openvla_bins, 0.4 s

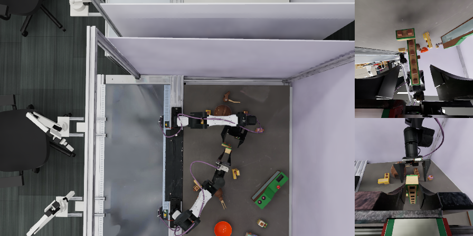R 301 205 1785, 35 -94 3, 93 34 -17, 31. L 333 150 1834, -2 66 75, 90 33 -27, 88. Camera 2009, -3 -2 -100

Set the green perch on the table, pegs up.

128 128 128 128 128 128 0 128 128 129 128 127 128 255
